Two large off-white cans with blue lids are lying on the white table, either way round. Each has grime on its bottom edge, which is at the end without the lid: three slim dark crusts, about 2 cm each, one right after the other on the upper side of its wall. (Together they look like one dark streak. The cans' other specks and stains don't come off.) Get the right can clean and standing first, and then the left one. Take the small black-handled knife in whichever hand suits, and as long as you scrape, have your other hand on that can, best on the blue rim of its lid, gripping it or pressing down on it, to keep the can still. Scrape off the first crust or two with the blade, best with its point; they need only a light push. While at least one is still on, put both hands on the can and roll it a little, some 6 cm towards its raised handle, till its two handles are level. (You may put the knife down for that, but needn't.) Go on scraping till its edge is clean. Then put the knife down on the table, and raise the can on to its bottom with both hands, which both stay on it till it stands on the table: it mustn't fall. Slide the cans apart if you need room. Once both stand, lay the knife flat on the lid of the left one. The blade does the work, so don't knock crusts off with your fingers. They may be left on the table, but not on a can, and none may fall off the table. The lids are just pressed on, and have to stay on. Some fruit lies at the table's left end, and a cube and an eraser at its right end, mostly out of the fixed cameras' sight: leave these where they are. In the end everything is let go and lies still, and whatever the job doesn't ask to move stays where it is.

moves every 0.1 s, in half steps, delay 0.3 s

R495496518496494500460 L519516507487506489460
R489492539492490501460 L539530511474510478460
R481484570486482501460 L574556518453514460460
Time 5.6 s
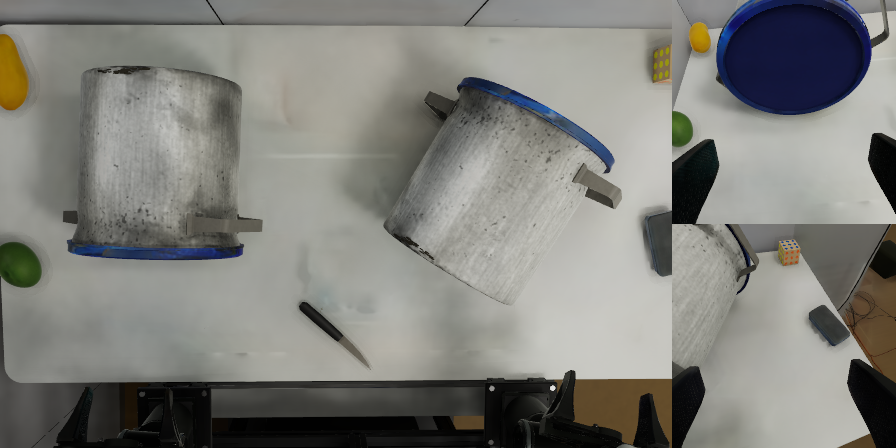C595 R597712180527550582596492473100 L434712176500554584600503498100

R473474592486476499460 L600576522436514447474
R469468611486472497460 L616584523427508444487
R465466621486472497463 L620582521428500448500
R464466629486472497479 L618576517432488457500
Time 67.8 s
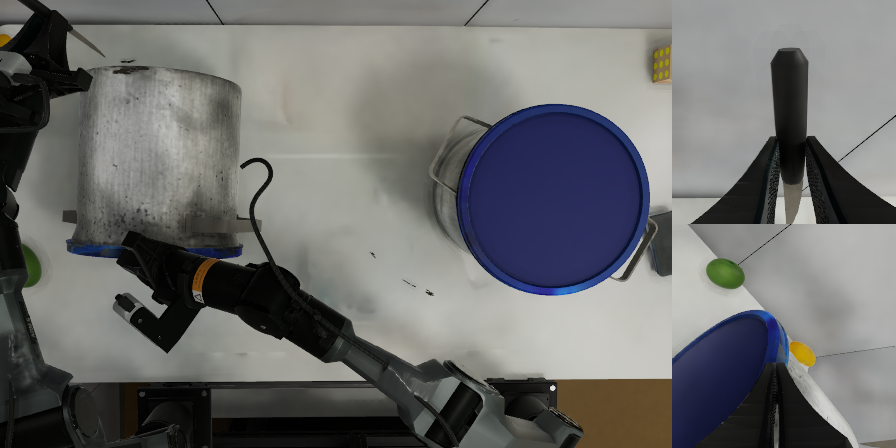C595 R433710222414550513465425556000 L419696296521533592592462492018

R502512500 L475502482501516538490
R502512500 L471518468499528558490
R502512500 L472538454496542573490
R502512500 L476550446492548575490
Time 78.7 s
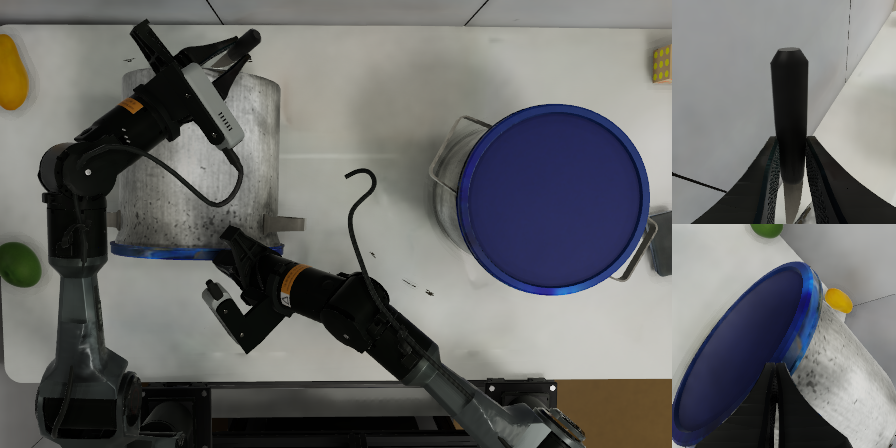C595 R464712221425565515461439569000 L476692284564549560559520422018

R504518504 L497530508494498500490
R504518504 L493532517494496500490
R504518504 L494528525496496500490
R504518504 L495524533
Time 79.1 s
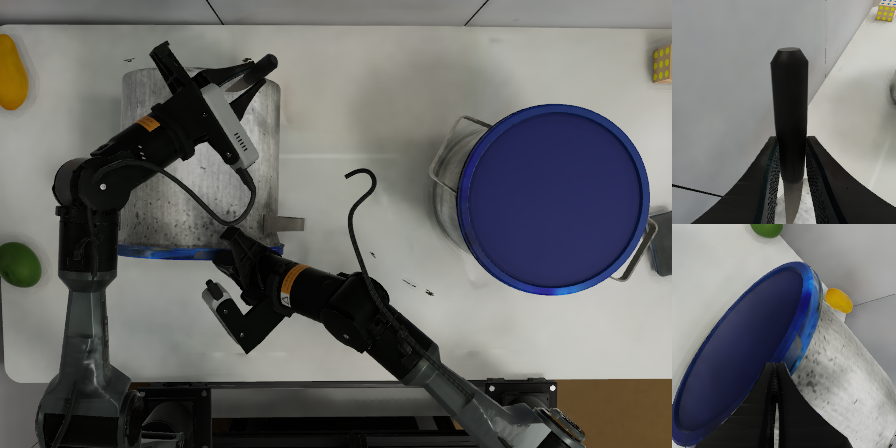C595 R464712221425565515461439569000 L479694279565552556557516419018

R504518504 L497518536502498502490
R504518504 L495518539502496500490
R506518504 L495518537502496500490
R504518504 L495516539504496502490
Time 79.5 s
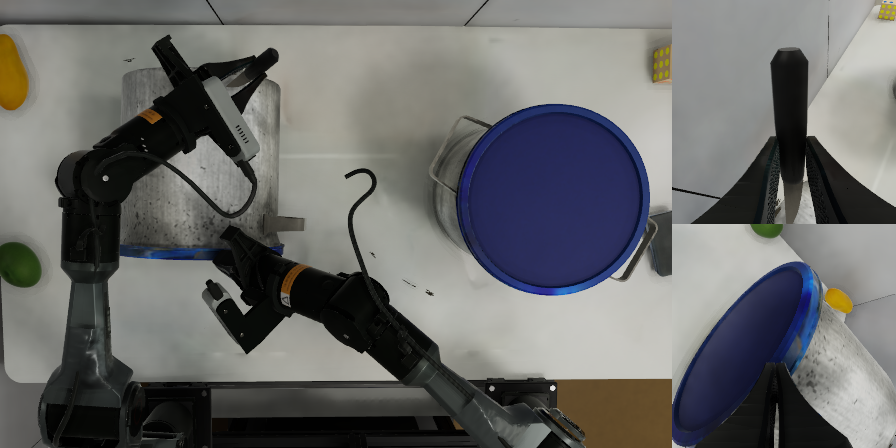C595 R464712221425565515461439569000 L479696281565552556557516419018

R504518504 L495516541
R504518504 L495516541504496502490
R504518504 L498506530504498500490
R504518504 L504498522506498500490
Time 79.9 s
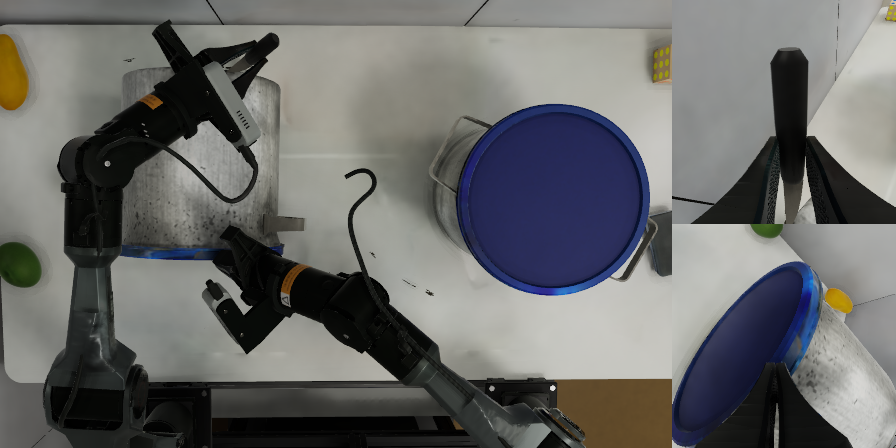C595 R464712221425565515461439569000 L479696286565550557557518420018

R504518504 L505480514513500507490
R504518504 L507468508521502514490
R504518504 L476468504533502540490
R504518504 L448470500545502561490
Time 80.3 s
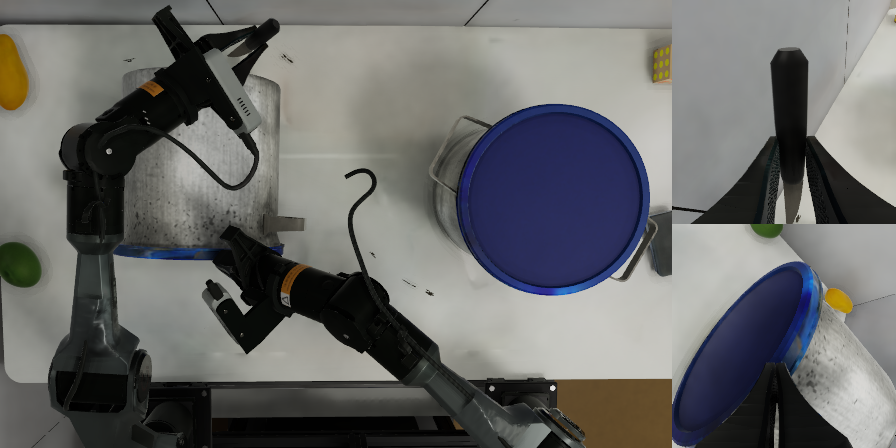C595 R464712221425565515461439569000 L479695290565548559557521420018

R504518504 L423474494546502573490
R504518504 L411484491540502575490
R504518504 L417494494529500564490
R504518504 L427500496522498554490
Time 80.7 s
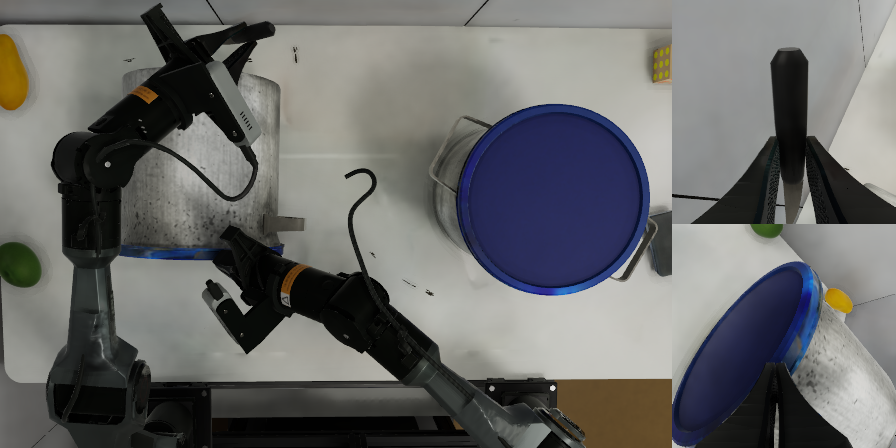C595 R464712221425565515461439569000 L475691289557550565548545424018

R504518504 L452502502515498535490
R504518504 L472502504510498519490
R504518504 L486500505505498508490
R504518504 L492500507
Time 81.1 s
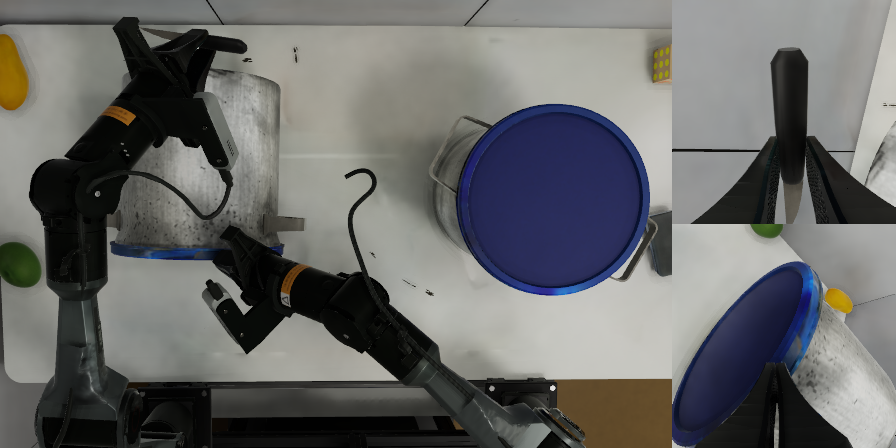C595 R464712221425565515461439569000 L464689287541556572526569432018

R504518504 L492498507
R504518504 L492500505
R504518504 L494498504
R504518504 L496498504
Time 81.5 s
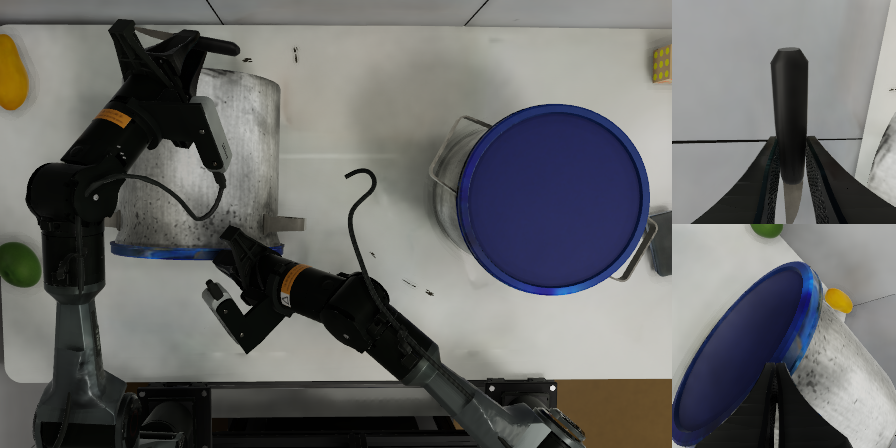C595 R464712221425565515461439569000 L462689287539556573522571434018

R504518504
R504518504
R504518504
R504518504
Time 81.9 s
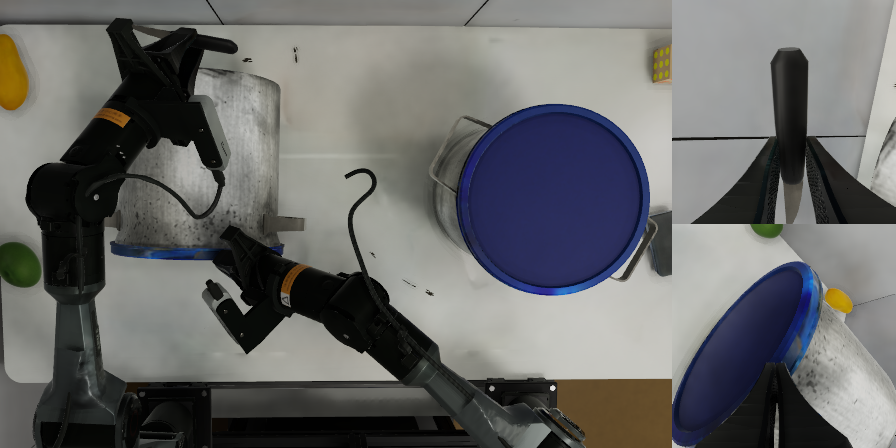C595 R464712221425565515461439569000 L461689288537556574522572435018

R506502504500500498500 L486506475489494493490
R506486506502500502500 L470510448479488488490
R506472506504500504500 L450518406464480479490
R506456506509500507500 L438524374454474474490
R518446503511508511500 L434530353450470474490
R528436502515514515500 L438534344450468476490
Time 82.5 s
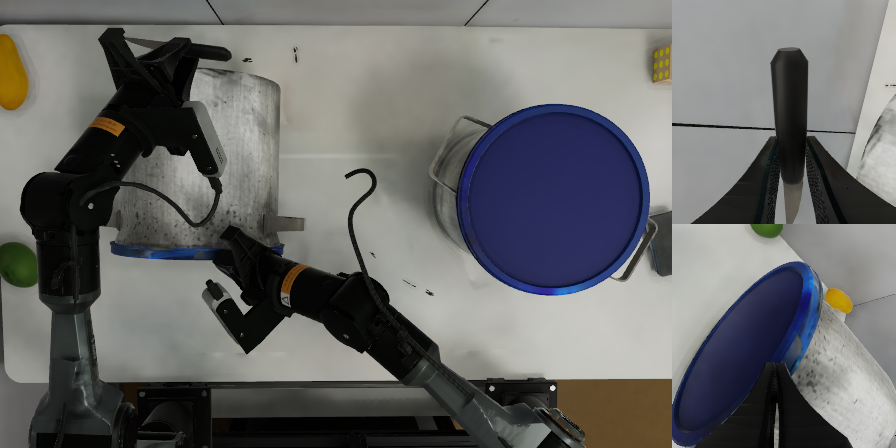C595 R464712221425565515461439569000 L459689283536558573528568432018

R538442499520524519500 L447538340457472483490
R542442499524530524500 L455542335461474491490
R538448501526530526500 L471546334468480501490
R530454500526526524500 L481550333475484510490
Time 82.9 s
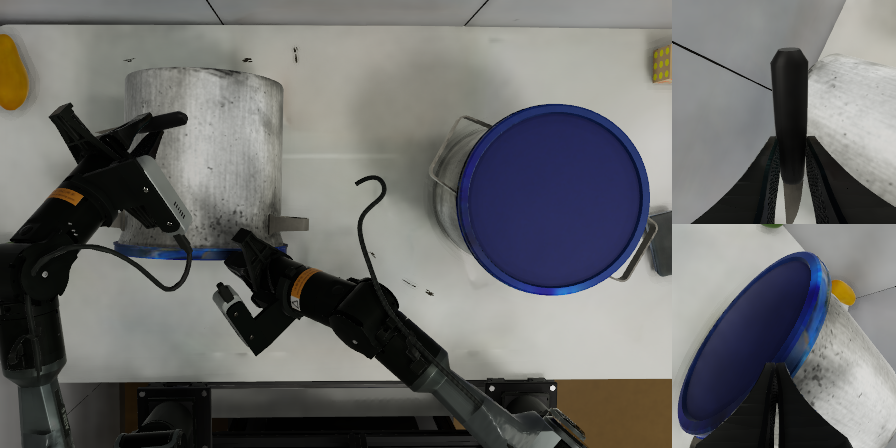C595 R469714221427566519463439570000 L447692260533570563549545425018

R518454503524520522500 L497560336483494517490
R512452503522514522500 L509570339488500523490
R502444504518508521532 L526586349490512523490
R494438504514506519532 L535594363492518525490
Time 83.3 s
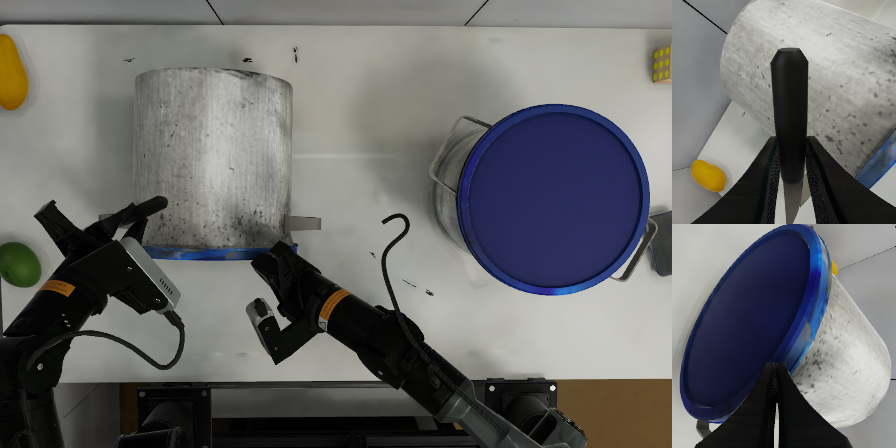C595 R477716220429561535475431568000 L442698233524579556558535427018

R490432503511504517523 L549608380492526521490
R488434503509502517500 L558616393489532519490
R490434503509502515500 L569622408483536517490
R490436503509502515500 L578622418477540518490
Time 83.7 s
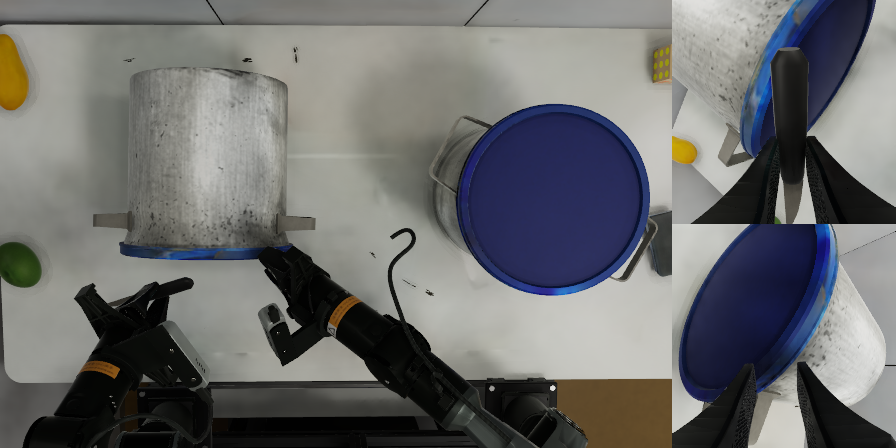C595 R479718220429557541480428566030 L446711208517584551549538421018

R490444503507502513500 L591620429473538518490
R490460503505500510500 L597618434472538520490
R494478502502500506500 L604618442470532524490
R498492500 L602616446472528526490
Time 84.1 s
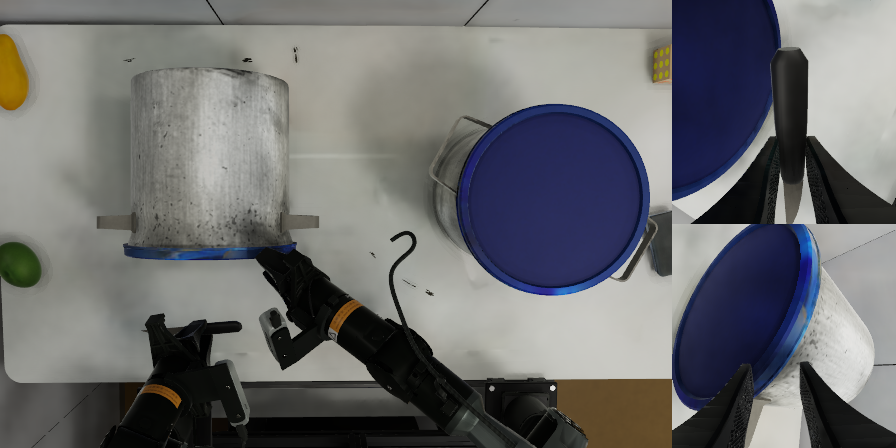C595 R479714220428554543483426565032 L458730192518590540527534410018

L599608452474520526490
L595602458476516526490
L586590469478508524490
L576584474478504522490
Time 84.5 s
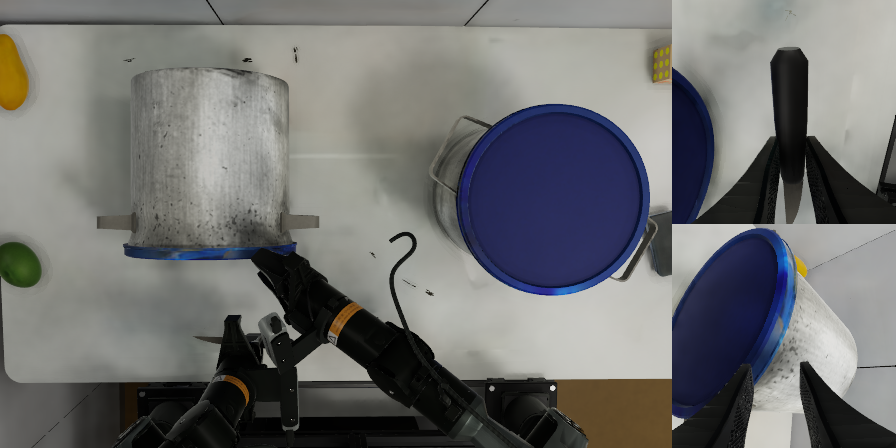C595 R478710221426551544485424563032 L475748183512597521507520402018

L551576480480500522490
L529570482482500522490
L509556485487500519490
L499546486489500517490
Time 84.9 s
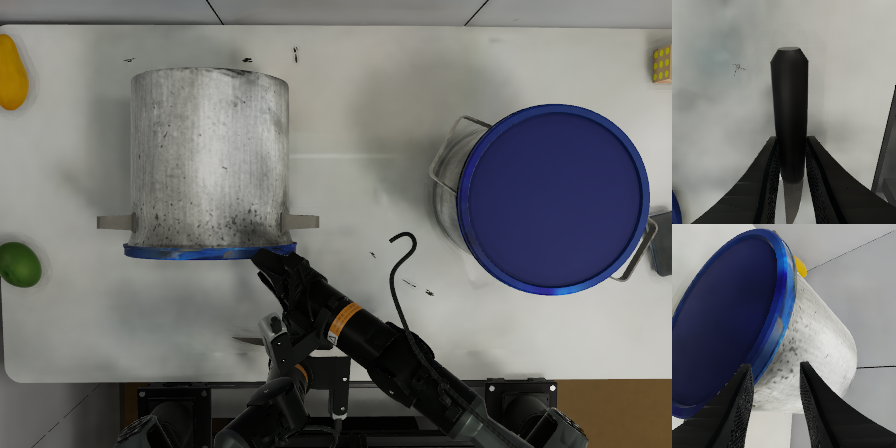C595 R478710221426551544486424563032 L489762179501600509501509400018

L495536488491500513490
L495532490493502513490
L495524490495502510490
L495516490497502508490
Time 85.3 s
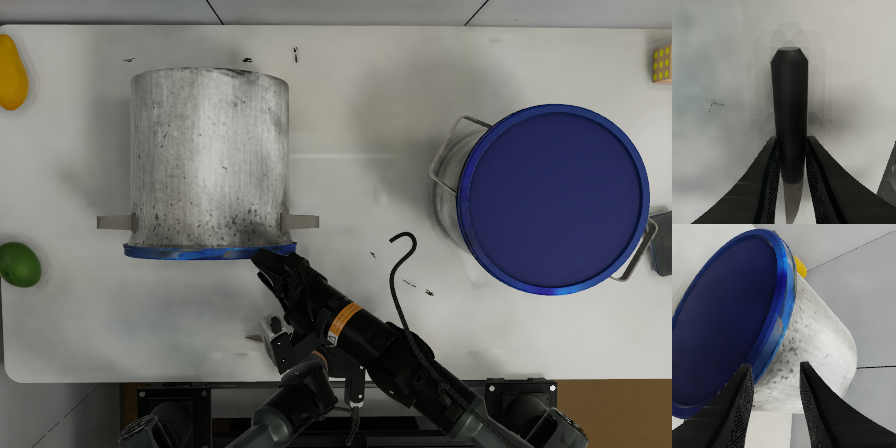C595 R478710221426551544486424563032 L492770178493600502501503400018

L493510491496502506524
L493508491496502504524
L493508492496504506519
L493508492496504506500
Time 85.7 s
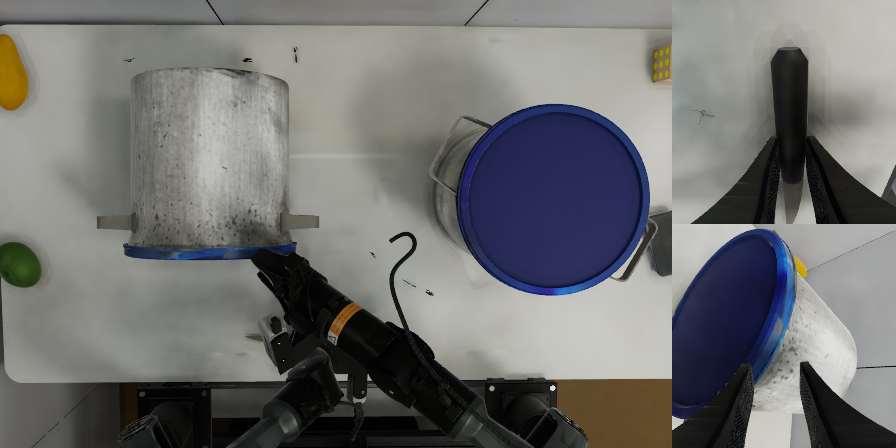C595 R478710221426551544486424563032 L492773178490600501502501400019

L493508492496502504500
L493506492
L496502494
L496502496
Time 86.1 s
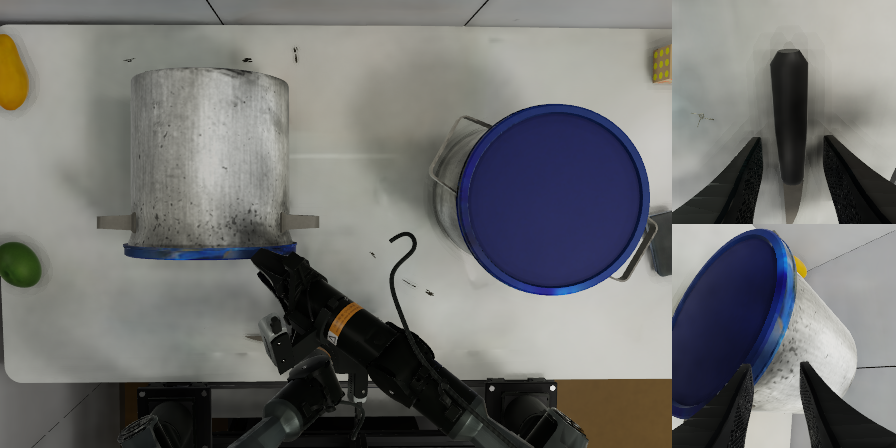C595 R478710221426551544486424563032 L492773178490599501502501400040

L496502496
L496478498504502494500
L498454498507500487500
L478432504510482475500
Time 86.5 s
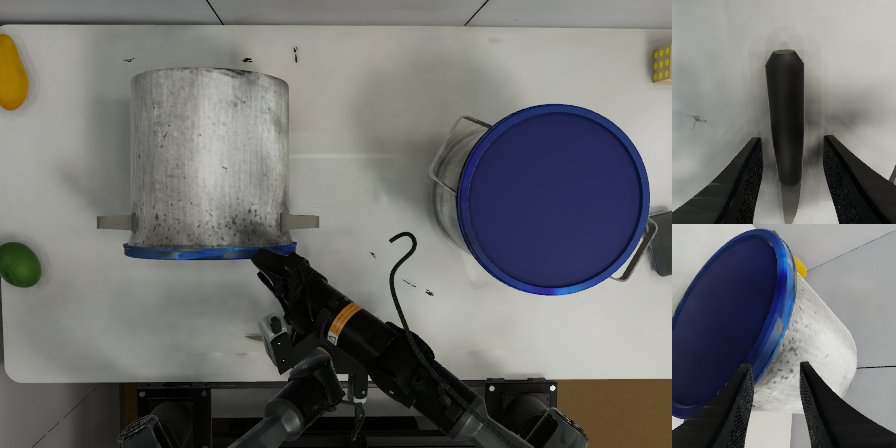C595 R478710221426551544486424563032 L492774177490599500501500400040

L459420509513464465500
L427426520509438461492
L412434529505420461492
R510510499504504502500 L404440536501410464500
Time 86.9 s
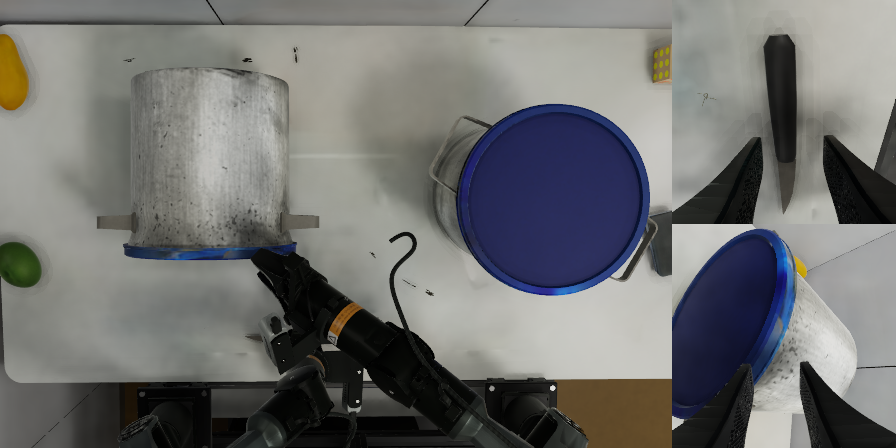C595 R478710221426551544486424563032 L491769177495600503501503400040

R518520501508510503500 L403444538499406466500
R534538499515518509500 L403448538498408470500
R542550499521522512500 L404452534496410474500
R548556502525524516500 L410454533496414474500
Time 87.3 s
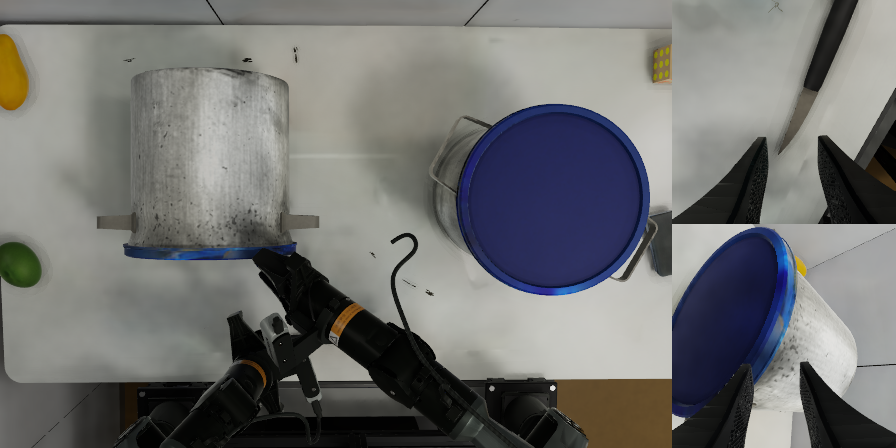C595 R478710221426550544486424563032 L477758180512599507538502408033

R548558504528524520500 L414454533496416474500
R541550511528522520500 L418454534496418474500
R533550515526518520500 L421452536498420474500
R518544521521514514500 L419448542500420470500
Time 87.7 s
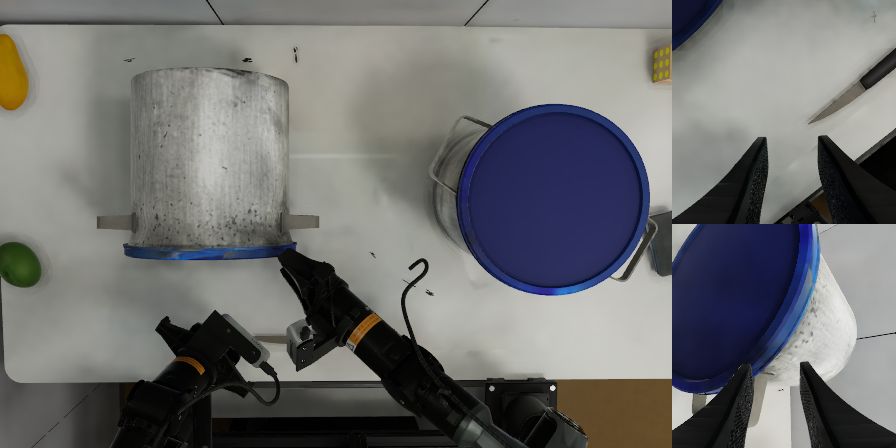C595 R487720220430541559498417555032 L460749187522596515583489445033

R508536521519510513500 L419448544501418468500
R490524525513504507500 L417446547503418462500
R478520526506500504500 L417448547505418458500
R479514518 L420448548506422451500
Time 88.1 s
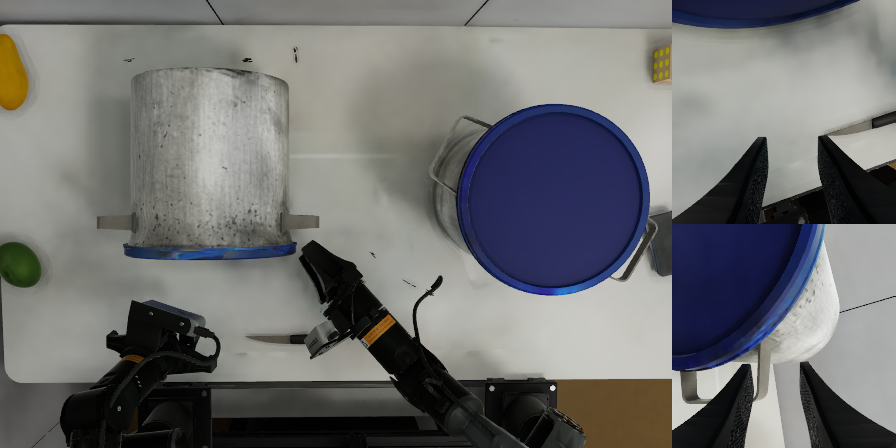C595 R493727224434525571512410542032 L446743193527593524596475489033

R487508511 L420452552508424447500
R492506505 L424454556510428443500
R494506504 L424454560513432439500
R494506504 L433460565515434433500
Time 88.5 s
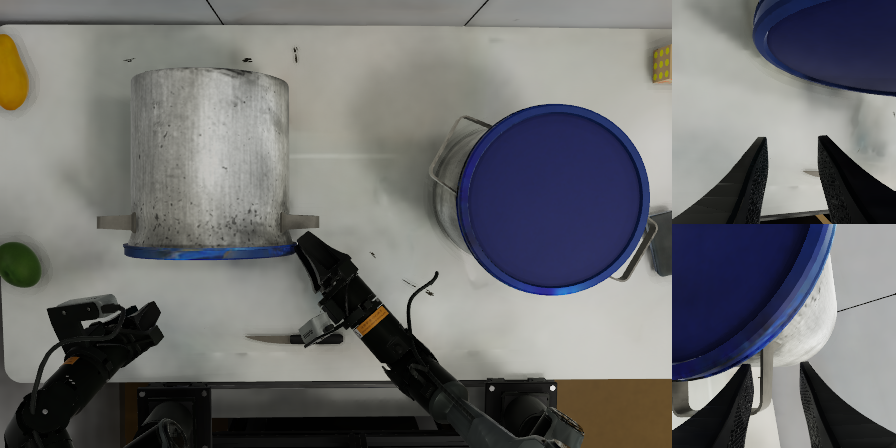C595 R491729226435521573514409539032 L432735200533585541582453532033

R494506504 L439462571517436430500
R496504502 L454468574516442428500
L464474575515448431500
L475480568513458439500
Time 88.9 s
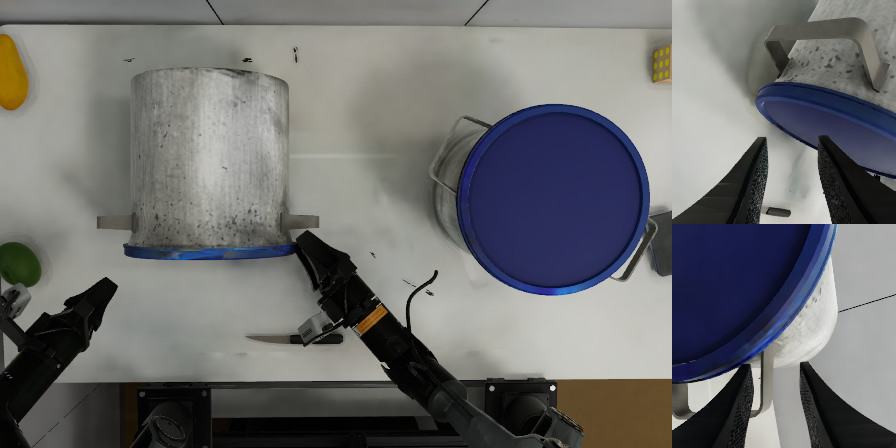C595 R490729226434521573514409539032 L422730208540572557551431552033

L481484560510466447500
L494496549507478465500
L511506543504490480500
L512506527501496492500
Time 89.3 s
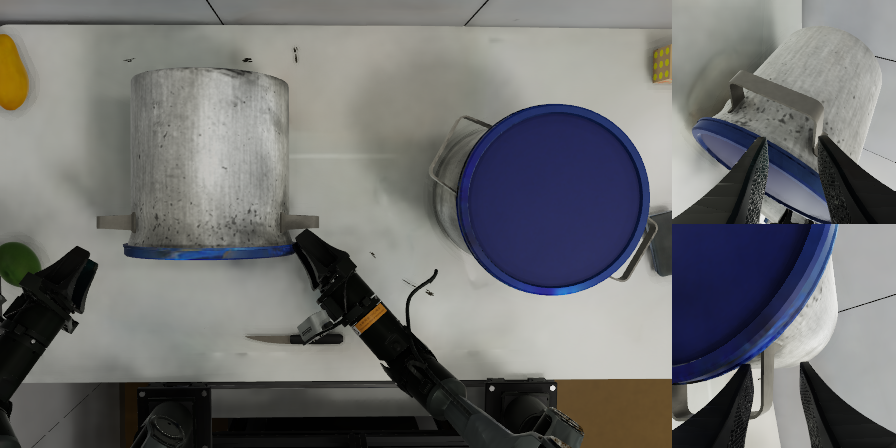C595 R490729227434520573515409539032 L415727221543549575501416555033

L505504514
hold
hold
hold
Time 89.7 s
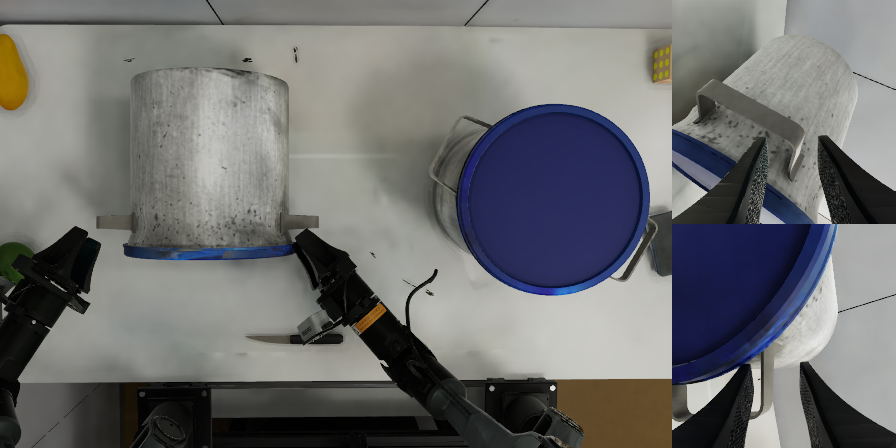C595 R490729227434520573515409539032 L416728227544543579487416552033

R514510497496502502500 L504494496502498506500
R530520496494506504500 L509488491503496512500
R526524504494506506500 L524484496505496516500
R519524517496508506500 L535482505507498515500
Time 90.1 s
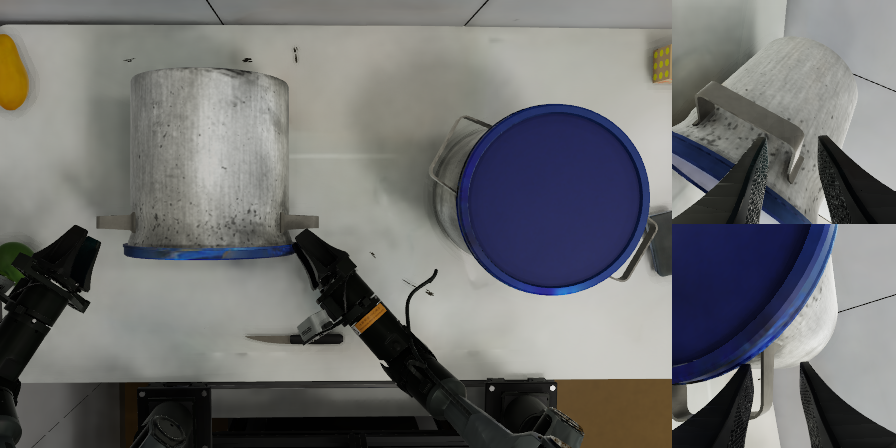C595 R490729227434520573515409539032 L416728228543543579487416552033

R506518526498506506500 L531488514507498509500
R496510526500506506500 L523496516504498506500
R488502527502504506500 L515500517502500502500
R486496525502504504500 L512502519502504502500
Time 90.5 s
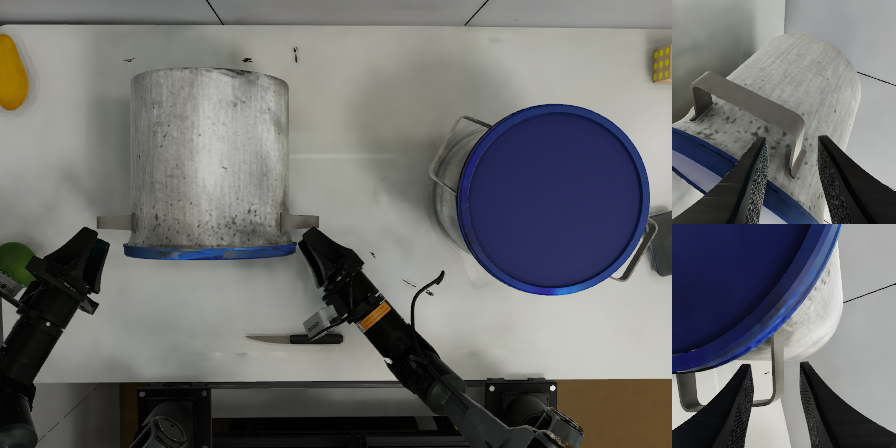C595 R492733228436520574518411541032 L420727228540544580491415551033

R488496525502504504500 L512504519500508500500
R488498525502504504500 L510508521500510500500
R495502518 L508506523500510500500
R497500510 L508506523500508500500
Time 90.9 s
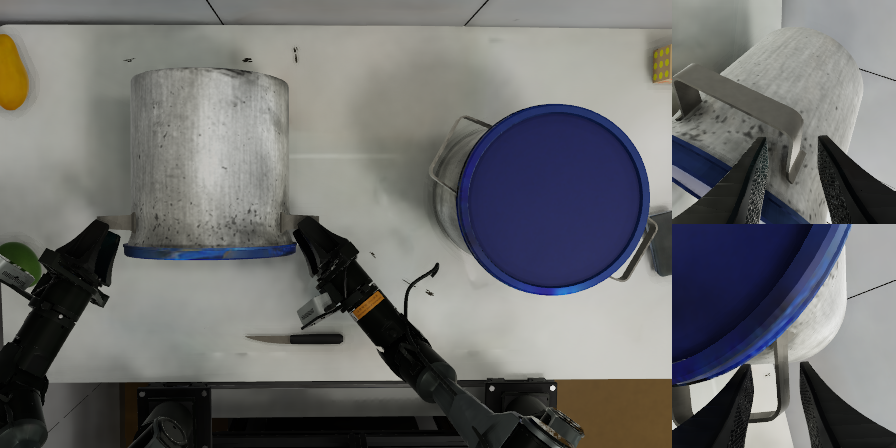C595 R490735232436519575521411540032 L423728230540544580492414551033

R500498504 L503500516
R502496502 L503498510
R502494502 L502498504
R502494502 L502496504
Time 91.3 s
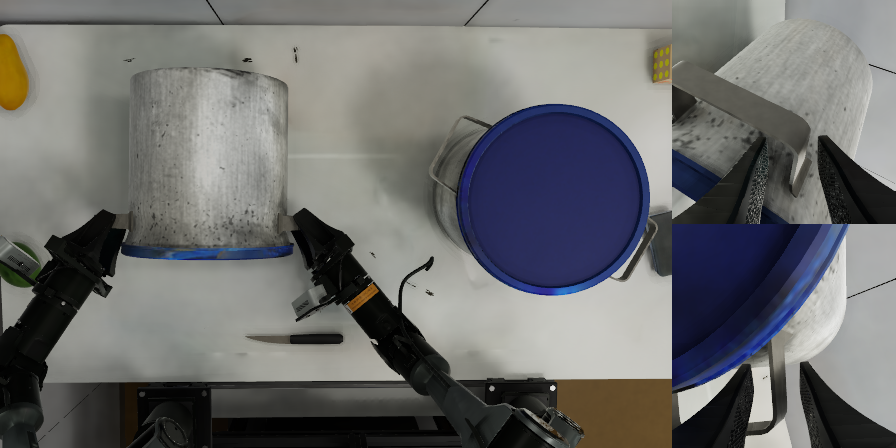C595 R489735234437518576522411540032 L425729233544544578493415552033

R502496502 L502496502
R502496502 L502496502
R502496502
R502496502
R502496500
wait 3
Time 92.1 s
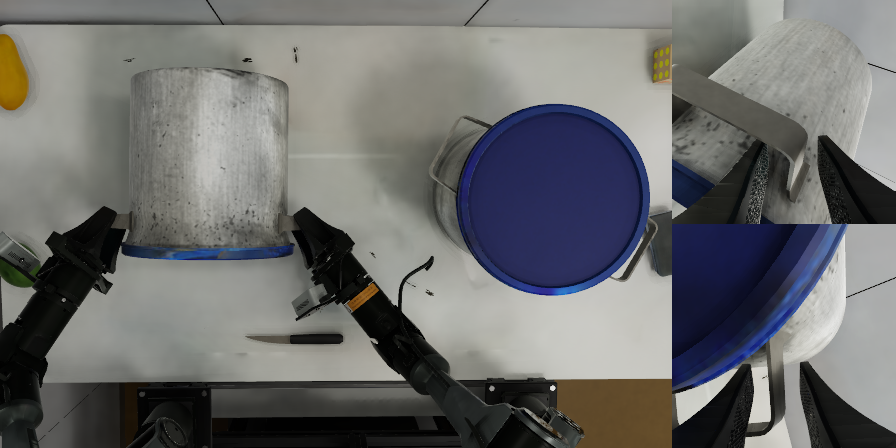C595 R489735234437518576523411539032 L425729234544544578493415552033

hold
R500498502500500500489 L500498500500502500488
R500496502500500500489 L500498502500502500488
R500496502500500500473 L500498502500500500474
R498498500500500500479 L500500502500500498479
R498496502502500500488 L500502500500500500486
R498496500502498498489 L500502500500502504486
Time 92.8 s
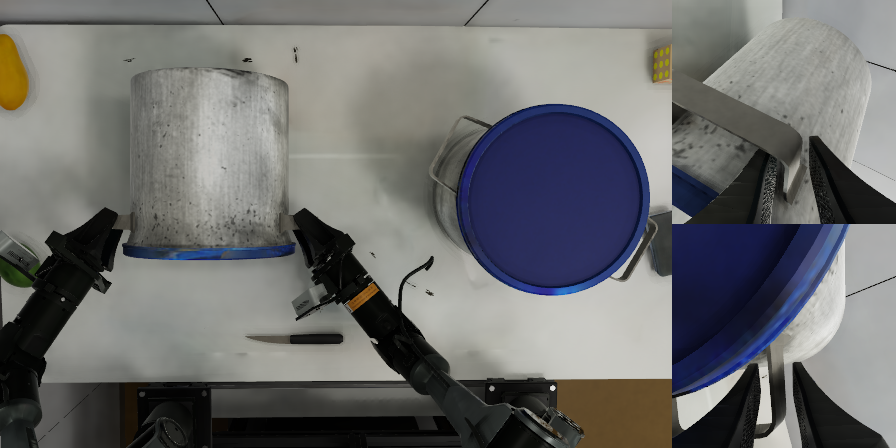C595 R489735234437518576523411540017 L425729234545544578494415552019

R498486500502500498489 L500496500502504506486
R500478500502502498490 L500490498502506506490
R500464500 L500478500503506508490
R500450500 L498468500503506508490
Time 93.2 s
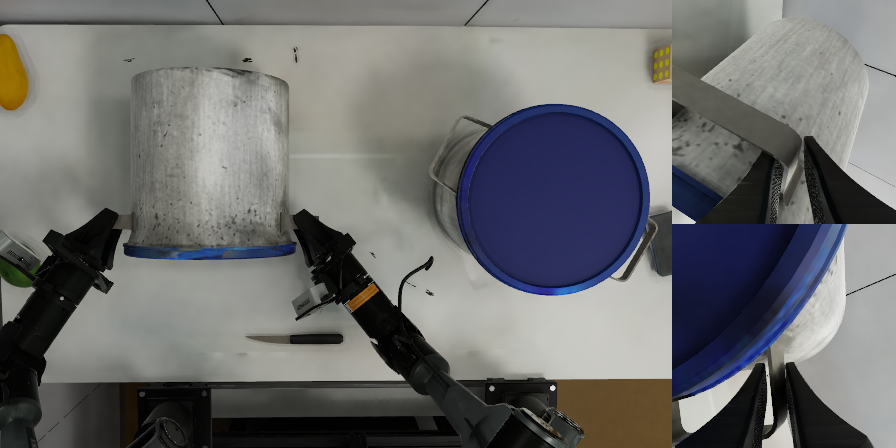C595 R489735235438518576524412540013 L425729235545543578490416553015

R500434498506500498490 L498454498505504508490
R500418498508500497490 L498442498507502508490
R500400500512498495490 L500432494510500505490
R500384502513496493490 L498422494512498505490
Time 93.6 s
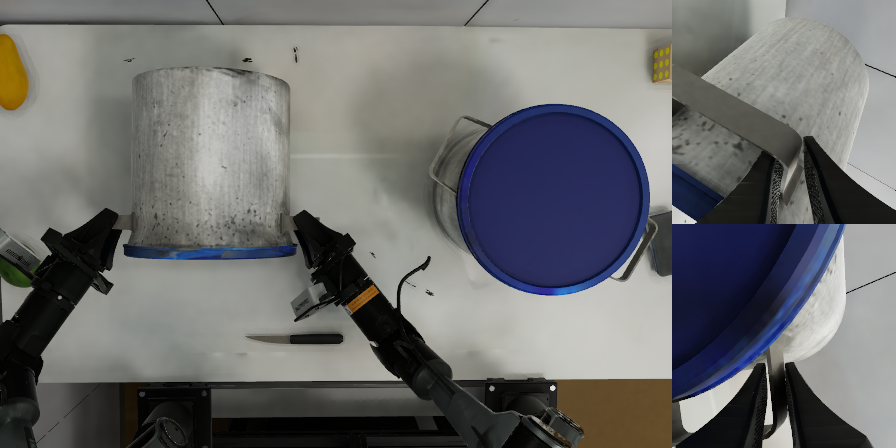C595 R489733234439521576523413543012 L425728234547545576488418555015

R502372502517492493490 L501416488514496505490
R504364504521490490490 L505410482516494505490
R510370503520488494491 L512406475519492509490
R518380501516488495492 L516408471517490511490
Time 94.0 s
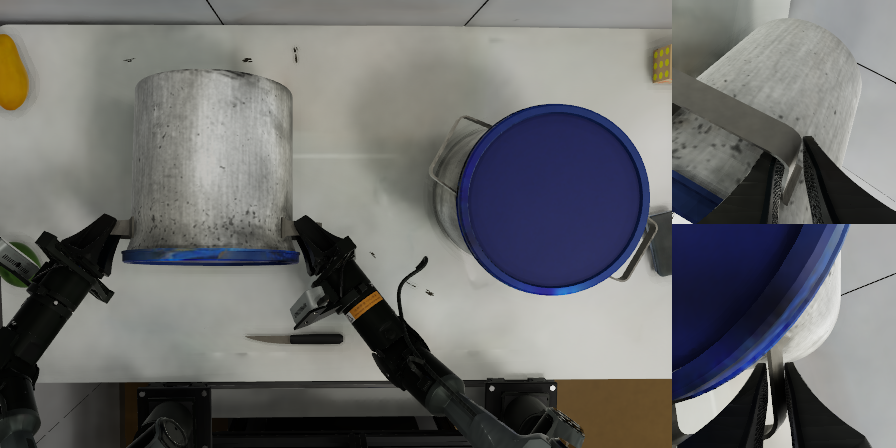C595 R490726233440528575519414548011 L426724233546546576482421559013

R522392500504486498494 L521416466513490513491
R524398498496484496495 L521420466511488515493
R524404496490484497495 L520426468499488512494
R524408496490486495495 L520434468489490507495
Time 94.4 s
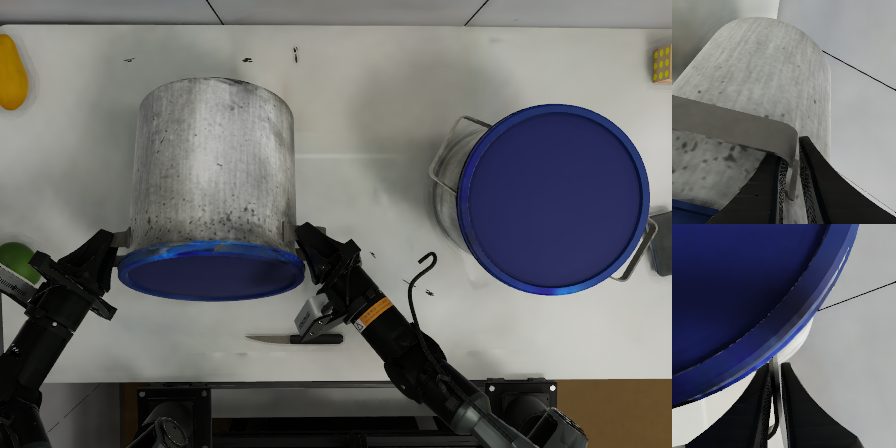C595 R491715231436533570515417553007 L428716228541546579477421557008

R522416496488486495495 L518442471480490504500
R520422496486488495495 L516442473480492504500
R518430499487490493495 L514448479482494503496
R516438501489494493495 L513454483482496503496
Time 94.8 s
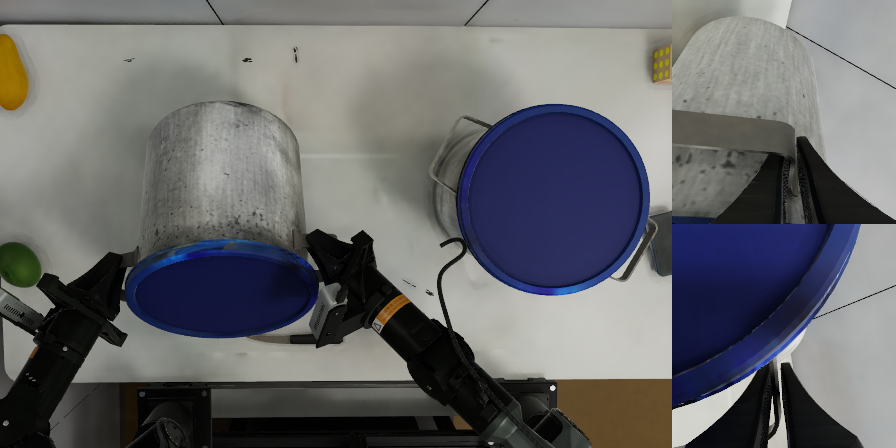C595 R495711229434548557509429570007 L432711221536554576473428564006

R512446505494494494495 L509458489486498505496
R509452509498496496495 L506460496491500507496
R503456516504496498495 L500462504499500508496
R502458520508498501495 L499466510505502508496
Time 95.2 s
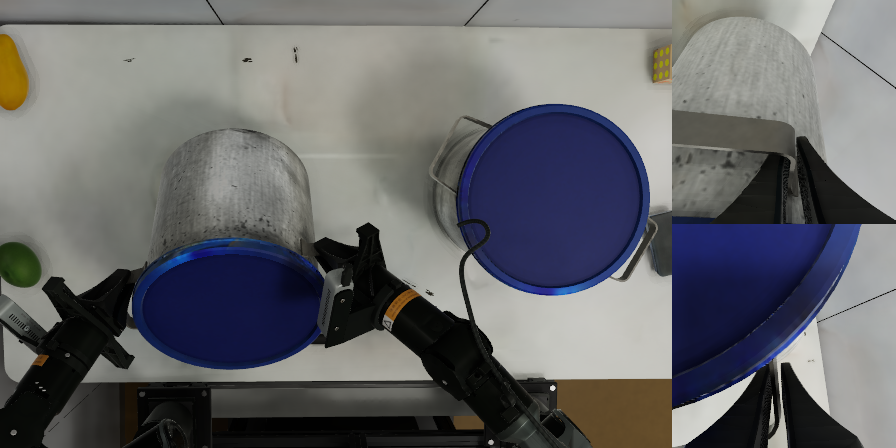C595 R498709226435562544503444583007 L435710216536567565468443576006

R500456522512498503495 L497466514511502509496
R500454522516498505495 L497464514513502509496
R500450522518498505495 L495460516515502509496
R498450524520498504495 L495460516517502509496
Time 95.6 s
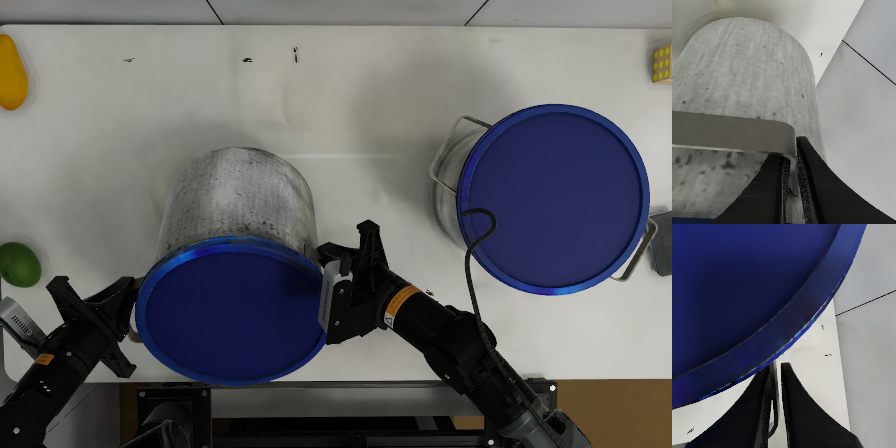C595 R499709225437568537501452588006 L436710214536574558467452581006

R498450524520498504495 L495460516517502509496
R498452520518498505495 L495462514517504509496
R499460518516498505495 L497468512515504507496
R501470512514498503495 L498478506513504507496
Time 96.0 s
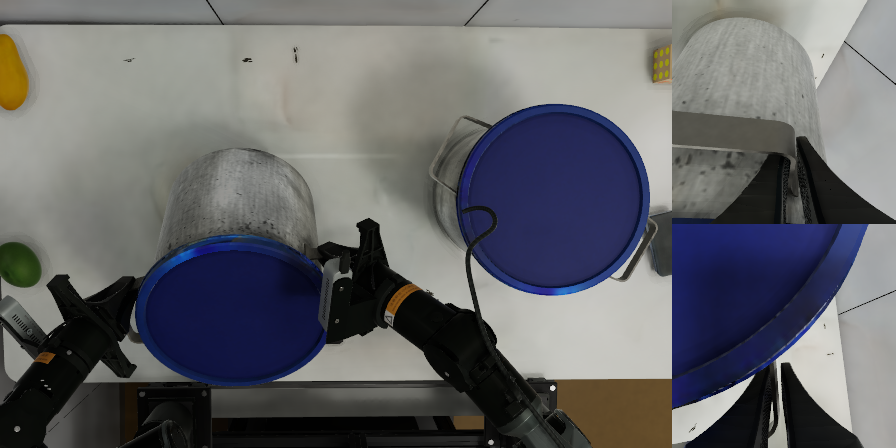C595 R499709225437568537500453588006 L436710214535574557467452582006

R501480508510500503495 L498488502508504505496
R502486502506500502495 L500494500504504506496
R502490500 L500498498502504504496
R502492500
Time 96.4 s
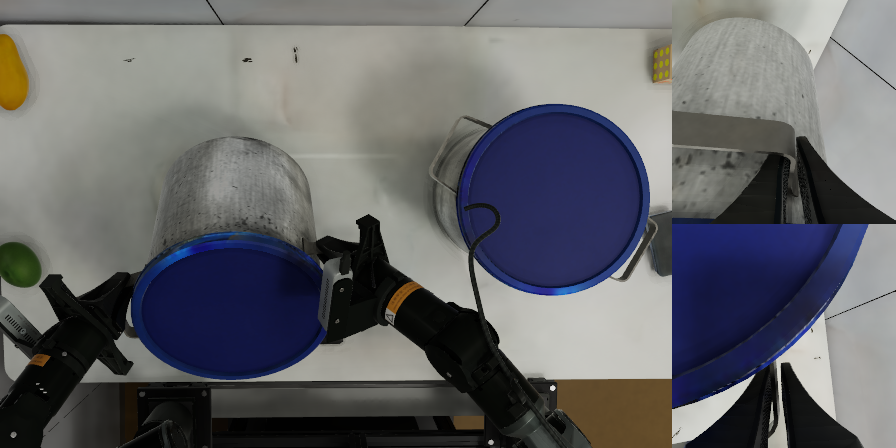C595 R498705227436565540500448585006 L435706216534571561467448579006

R502494500
R502494500
R499504490498500500504 L497512488496502502504
R499516482494498498500 L496524480490502503500
R501532492490500497500 L501532490488502503500
R504546504488502497500 L504540500484502503500
R501548518484502495500 L499540516482500501500
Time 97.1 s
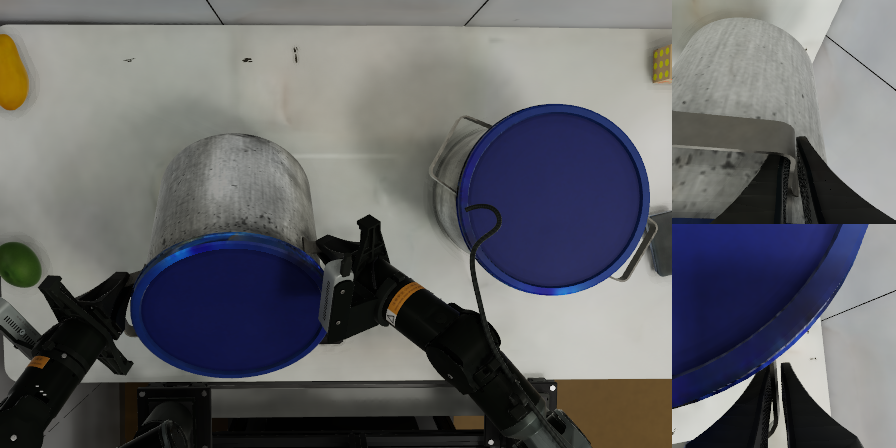C595 R498705228435564541500447585006 L435705216534570562468446578006

R498550530481502493500 L496542528478498498500
R493546541475502494500 L491538539474498496500
R492540547473502494500 L489530543472498496500
R490536553470500496500 L490528549472496496500
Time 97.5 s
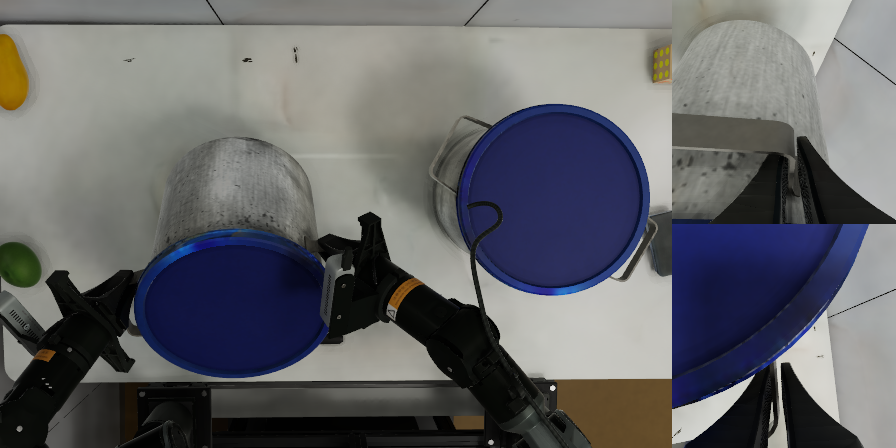C595 R499708228436567538500451587007 L436708217534574559470449581007

R492538553467500495500 L490530549471496494500
R492540549463500495500 L490532547474494496500
R493542545461502495500 L489536545474496496500
R495548541461502495500 L489538543478496498500
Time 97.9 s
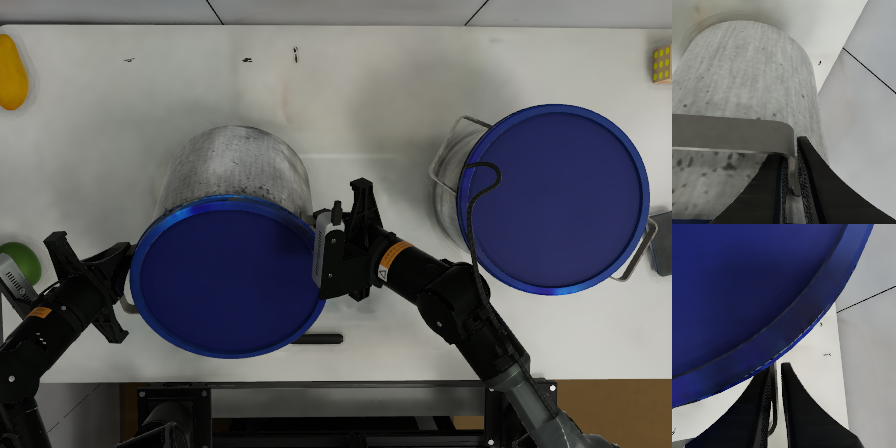C595 R497711237438571532499459591007 L434711227535579551470457585007

R495552541463502495500 L489542543480494500500
R495556537467504495500 L491546541484494501500
R495560535470504496500 L491550539486496501500
R498554520476504498500 L494546523488496501500
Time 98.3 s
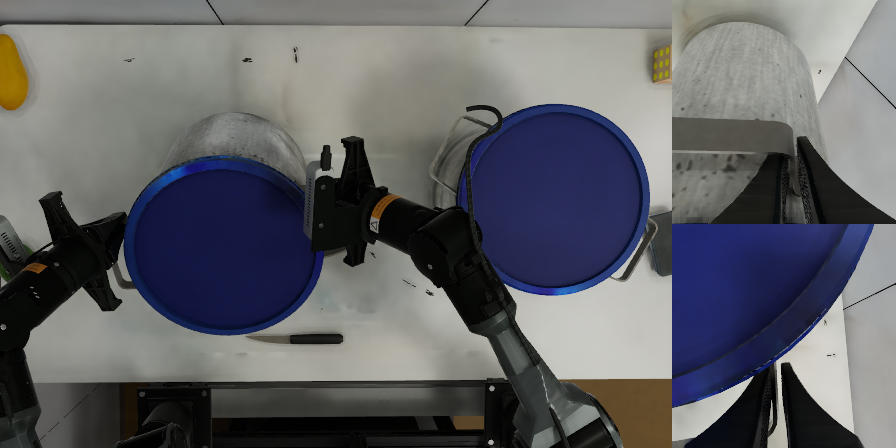C595 R495713247439576523497469595007 L432713236535582545470465588006

R497556518480504498500 L494550521488494501500
R499560518482506499504 L496552520488494501500
R499562518482506499500 L496552522490494501504
R499564516482506499500 L496554520490494501500
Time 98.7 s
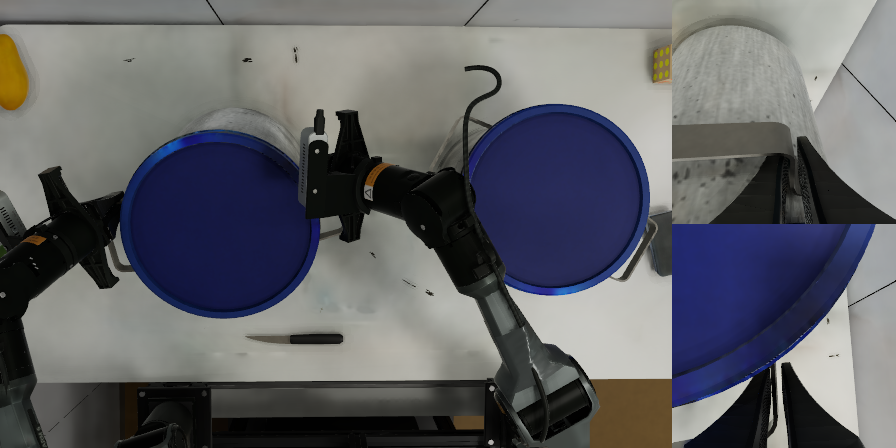C595 R494715253440578518496475597007 L431715242534584543471466589007

R499564514482504497500 L495556516490492501500
R499564512484504497500 L495556512488494501500
R501564508482504497500 L495556510488494501504
R500564506482504495504 L497556508488494501500
